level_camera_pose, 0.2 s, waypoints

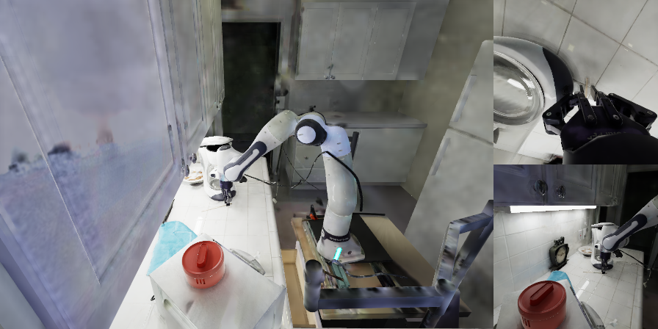R -112 786 1076, 0 100 2, 42 2 -91, 24. Camera 999, 0 45 89, 100 0 0
R472697519500600502542502409024

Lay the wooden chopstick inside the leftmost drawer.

R472696519500600502542502409024
